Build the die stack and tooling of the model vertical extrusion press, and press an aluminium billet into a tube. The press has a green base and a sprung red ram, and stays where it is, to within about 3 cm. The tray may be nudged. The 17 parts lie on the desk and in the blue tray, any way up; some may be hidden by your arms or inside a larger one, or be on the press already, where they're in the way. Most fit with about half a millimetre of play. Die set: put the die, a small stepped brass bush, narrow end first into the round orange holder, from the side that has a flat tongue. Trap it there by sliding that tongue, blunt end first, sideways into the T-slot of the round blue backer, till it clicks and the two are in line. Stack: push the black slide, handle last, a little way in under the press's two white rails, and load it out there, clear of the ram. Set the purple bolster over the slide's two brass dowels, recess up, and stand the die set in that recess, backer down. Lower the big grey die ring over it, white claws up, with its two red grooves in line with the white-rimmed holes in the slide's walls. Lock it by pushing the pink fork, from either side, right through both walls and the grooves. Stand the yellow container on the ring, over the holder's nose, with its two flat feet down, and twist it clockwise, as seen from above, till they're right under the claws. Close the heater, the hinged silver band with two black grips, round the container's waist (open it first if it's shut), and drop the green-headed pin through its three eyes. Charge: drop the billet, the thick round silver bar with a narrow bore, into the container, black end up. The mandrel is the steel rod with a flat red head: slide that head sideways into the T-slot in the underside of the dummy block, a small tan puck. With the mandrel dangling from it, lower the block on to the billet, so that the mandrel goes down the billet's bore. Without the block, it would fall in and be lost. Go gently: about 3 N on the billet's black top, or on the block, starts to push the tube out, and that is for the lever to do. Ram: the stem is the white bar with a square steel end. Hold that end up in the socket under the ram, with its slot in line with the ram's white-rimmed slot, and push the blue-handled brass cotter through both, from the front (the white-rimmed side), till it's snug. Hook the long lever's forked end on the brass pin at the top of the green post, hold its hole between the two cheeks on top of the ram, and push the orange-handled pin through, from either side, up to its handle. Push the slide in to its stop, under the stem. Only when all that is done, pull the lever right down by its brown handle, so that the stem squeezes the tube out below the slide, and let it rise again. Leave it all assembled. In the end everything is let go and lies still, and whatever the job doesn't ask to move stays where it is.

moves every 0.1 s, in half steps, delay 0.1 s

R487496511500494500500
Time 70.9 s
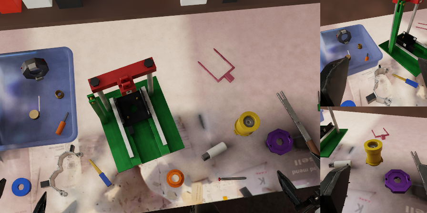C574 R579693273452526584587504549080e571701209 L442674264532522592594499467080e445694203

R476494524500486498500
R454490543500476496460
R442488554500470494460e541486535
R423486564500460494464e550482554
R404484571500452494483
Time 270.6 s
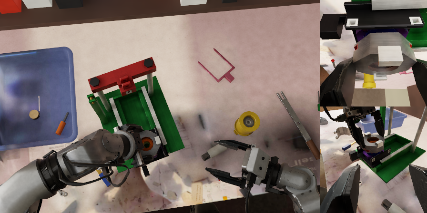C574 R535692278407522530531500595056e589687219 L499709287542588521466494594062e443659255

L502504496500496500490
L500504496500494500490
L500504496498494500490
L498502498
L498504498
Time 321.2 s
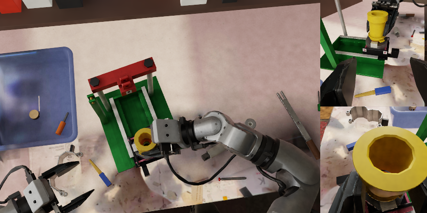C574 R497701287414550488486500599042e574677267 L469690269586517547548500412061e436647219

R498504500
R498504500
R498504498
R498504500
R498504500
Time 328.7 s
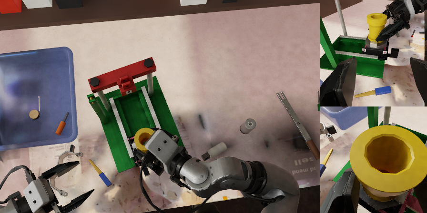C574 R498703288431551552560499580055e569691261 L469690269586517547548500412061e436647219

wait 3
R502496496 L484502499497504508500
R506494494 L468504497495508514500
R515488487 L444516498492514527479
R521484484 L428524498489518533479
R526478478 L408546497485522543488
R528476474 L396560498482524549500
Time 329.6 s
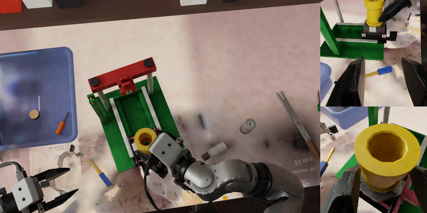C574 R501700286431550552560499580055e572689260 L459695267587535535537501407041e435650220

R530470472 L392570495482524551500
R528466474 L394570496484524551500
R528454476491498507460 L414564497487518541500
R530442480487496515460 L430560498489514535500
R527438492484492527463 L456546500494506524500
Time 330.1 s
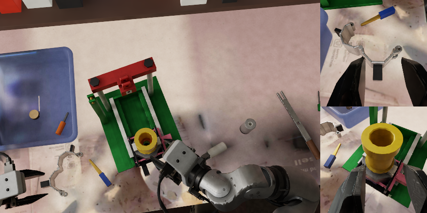C574 R508693281430551550559502581023e579684258 L441711265576564513519498402041e432661225

R520440500481490537482 L476536504499504516500
R505454516486484545495 L490516505501502508500
R509464543499486542500 L496506506
R508482571517478533500 L495498508
R511494587530470524500 L495498508
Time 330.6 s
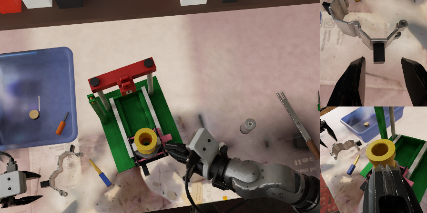C574 R510686284412532536544524587002e587678251 L438716264572568510517497401041e432665228

R514514597534458505500 L495498508
R516530598531450488500 L498498506
R517540590522450476500 L498496506
R518546582514454471500 L498496506
R519544568506462472500 L498496506
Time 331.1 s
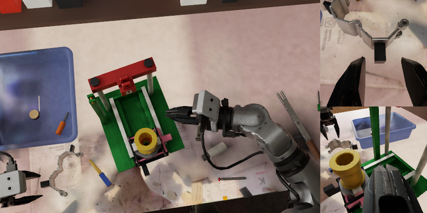C574 R511689304405530507508503600002e579680260 L438716264572569510517497401041e432665228

R517538558504468476500 L498496506
R519528544501478482500 L498496506
R515518535503484486500 L498496506
R512506521503492492500 L498496506
R505498512 L498496506
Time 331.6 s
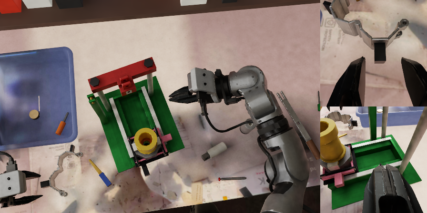C574 R513695313410543491490501599002e568676270 L438716265572569510517497401041e432665228

R502492504 L498498506
R498488504 L498498504
R498486504 L498498504
R498486506 L500498504
R498486506 L500498504
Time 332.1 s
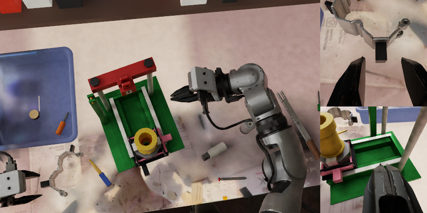C574 R514696313411544490490501599002e567676271 L438716265572569511517498402041e432665228

R498486506 L500498504
R498486504 L500498504
R498486504 L500498504
R498490504
R498490504
R498490504
R498490504
R498490502
R498492502
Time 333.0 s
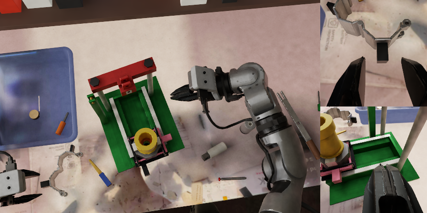C574 R514695313411544491490501599002e567675271 L438716265572569511517498402041e432665228

R498492502
R498494502
R498494502
R498494500
R498494500
R498492500
R500494502
R500494502
R500494502
R498494502
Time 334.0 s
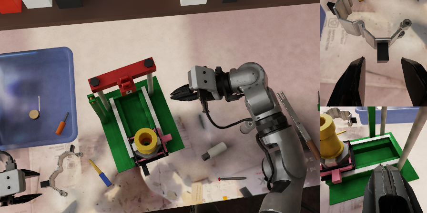C574 R514695313411544491490500599002e567675271 L438716265572569511517498402041e432665228

R498494502
R500494502 L504504500
R498494500 L506510500
R498494500 L510514501
R498492500 L508514497
R500494502 L510514495
R500494502 L508514495496500500500
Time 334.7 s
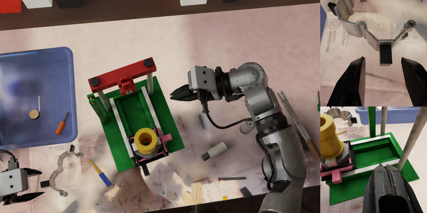C574 R514695313411544490489500599002e567675271 L439717266572569513518500402041e432666228

R500494502 L509514493
R500494502 L507514493
R500494502 L506512494
R500494502 L506512494
R500494502 L508512495
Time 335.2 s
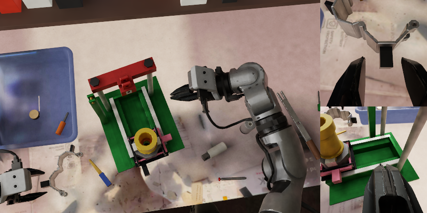C574 R514695313411544491490500599002e567675271 L440719266572569513518499402041e432666228

R498494502 L508512495
R498494500 L508512495
R498494500 L506512494
R500496500 L508514495496500500500
L506512494
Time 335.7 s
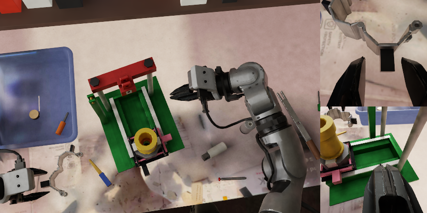C574 R514695313410543490489500599002e567675271 L441720267572569513518499402041e432666228

L507512493
L507510493
L507510493
L505508492
L503506492
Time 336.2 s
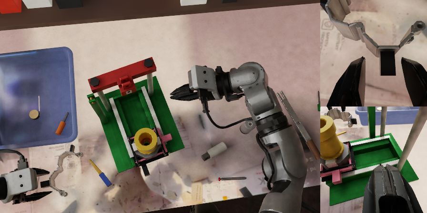C574 R514694313410543491490500599002e567675271 L442721267572569513519499402041e432666228

L502506494
L502504494
L502504494
L500504494
L500504494
L500504494
L500504494
L500504494
L500504494
L500502494
L500502494
L500502496
L500502496
L500502496
L500502496
L500502496
L500502496
L500502496
L500502496
L500502496
L500502496
L500502496500500502460
L500502498500500502460
L502500498500500500474
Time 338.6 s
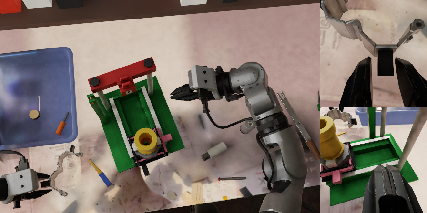C574 R514694313410543491490500599002e567675271 L442722266571569512519498402014e432666228

L500498500500500500488
L500498500500500500488
L500498500500500500488
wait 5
L506488498498502500490
L516476495496504500490
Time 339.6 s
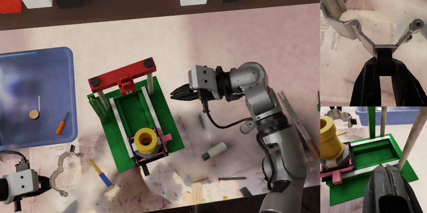C574 R514694313410543491490500599002e567675271 L442722266571569511518497402014e432665227

L541468491490510497490
L561468491487514493490
L587466511491510483490
L602462532498504474490
L616454555506498470490
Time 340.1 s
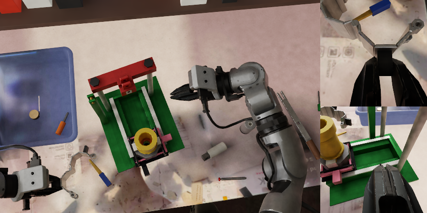C574 R514694313410543491490500599002e567675271 L455714266576564503512490401014e432660226

L623448568511494469490
L619450572512496475490
L607456567511498483490
L584464557508504501490
L567472545505508512490
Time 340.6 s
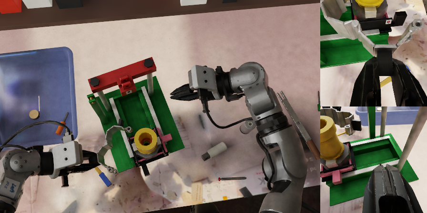C574 R514694313410543491490500599002e567675271 L477705280585552509514495401014e433661231

L548484532502514526490
L536492525502516530490
L531494519502512526490e509518539
L531496513501510518490e509518535
L523490510503506510490
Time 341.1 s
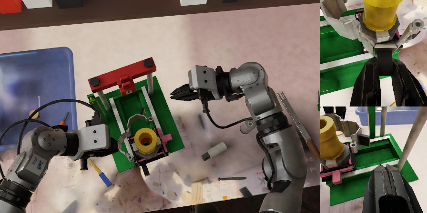C574 R514694313410543491490500599002e567675271 L485705285575567502507495400014e434663238

L513488509506504504490
L508490505506502500490
L510490505506504498490
L510490505506504498490
L508490505506504498490
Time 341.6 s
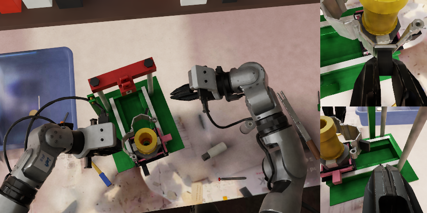C574 R514694313410543491490500599002e567675271 L486704285573569501506495400014e434664240

L508490505506504498490
L508490505506504498490
L509490507506502498490
L509490507506502498490
L508492505
L506492502
L506492502
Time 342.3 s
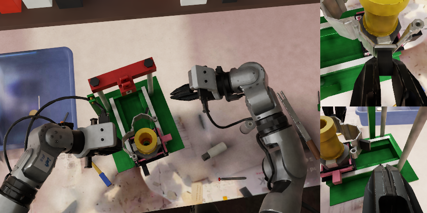C574 R514694313410543491490500599002e567675271 L486704286573568502506497400014e434664240

L506492502
L506494502
L506494502
L506494502
L504496502
L504496502
L504496502
L504496502
L504496502
L504496502
L504496502
L504496502
hold
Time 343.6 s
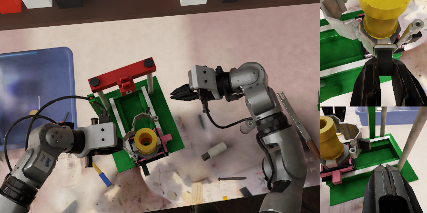C574 R514694313410543491490500599002e567675271 L487703286573568502506498400014e434664240

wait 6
L504500500
L506502500
L508502501500502500490
L508502501
L508502503
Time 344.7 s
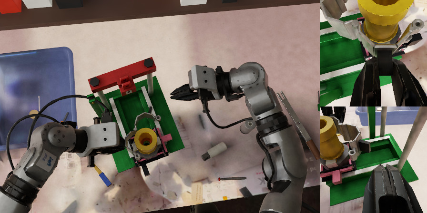C574 R514694313410543491490500599002e567675271 L488703286574568502504498400014e435665241

L504502502
L504502500498500500490
L504504500
L506504500
L504504502
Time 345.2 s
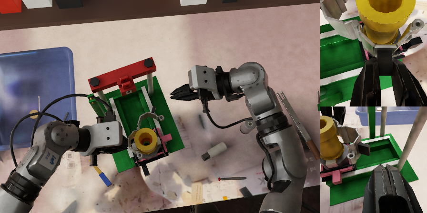C574 R514694313410543491490500599002e567675271 L490703287574567501504497400014e435665242

hold
hold
hold
hold
hold
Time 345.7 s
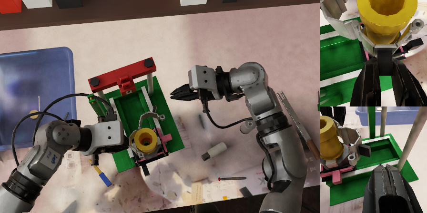C574 R514694313410543491490500599002e567675271 L490703287574568501504497400014e435665242

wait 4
L502500498
L504502498
L504502498
L504500498
L504500498
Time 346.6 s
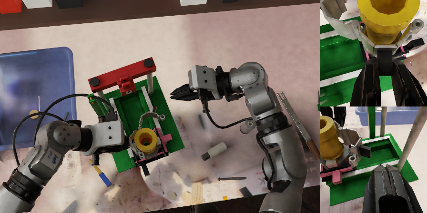C574 R514694313410543491490500599002e567675271 L490704287573568502505497400014e435665242

L506500498
L508500499500504498490
L510498497
L508498499
L506498498
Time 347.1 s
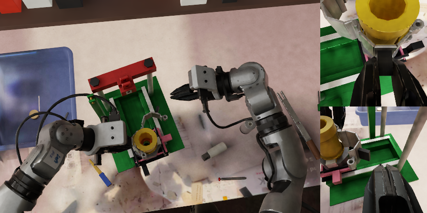C574 R514694313410543491490500599002e567675271 L492703287574567501503497400014e436666243

L506500498
L506500498
L508500497
L508498497
L508498497
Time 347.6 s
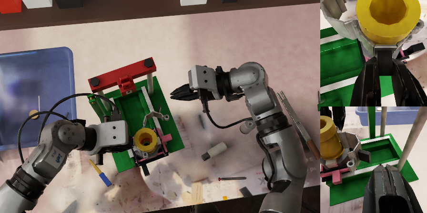C574 R514694313410543491490500599002e567675271 L492703287574568501503498400014e436666244

L506498498
L504500498
L504500498
hold
hold
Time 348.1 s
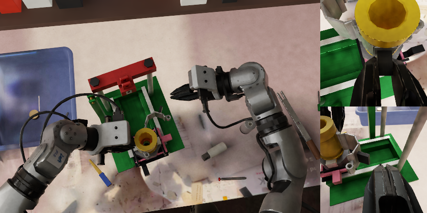C574 R514694313410543491490500599002e567675271 L493703287574568501503498400014e436666244

R490504499
R482508499
R474512498
R470516496
R470516496500500500500
R468516495
R478514496
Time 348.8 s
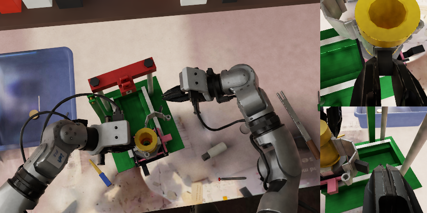C574 R508696313410542491490500599002e565677272 L493703287574567501503497400014e436666244

R478518496
R476518496
R476518496
R491516493
R501514488
